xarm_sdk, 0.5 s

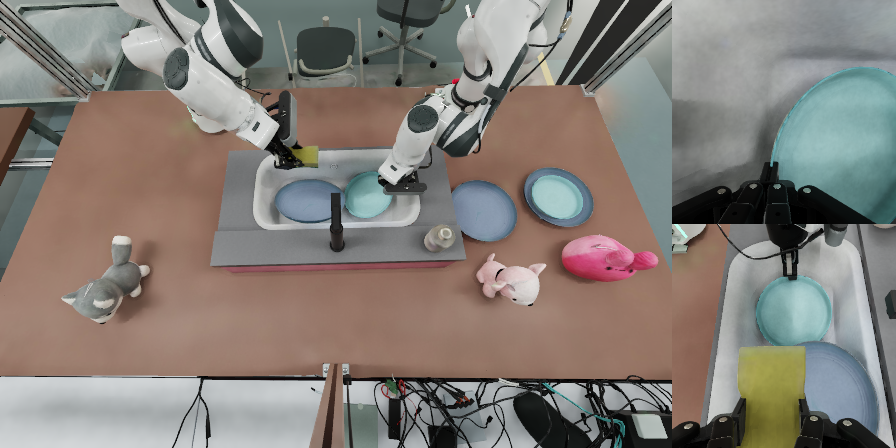R 397 -90 314, -9 47 -88, 100 4 -8, 44. L 396 209 108, 0 -2 -100, 1 -100 2, 3. Camera 826 24 937, -34 -2 -94, 0 100 -2
right.set_servo_cartesian([397.2, -89.9, 313.8, -174.5, -28.2, 89.7])
right.set_gripper_position(417)
left.set_servo_cartesian([396.3, 208.7, 107.7, 179.1, -0.1, 0.8])
left.set_gripper_position(25)

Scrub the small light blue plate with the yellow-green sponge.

right.set_servo_cartesian([399.0, -88.3, 313.4, -174.5, -28.3, 89.8])
right.set_gripper_position(44)
left.set_servo_cartesian([402.3, 206.6, 102.6, 178.5, -0.1, 0.3])
left.set_gripper_position(2)
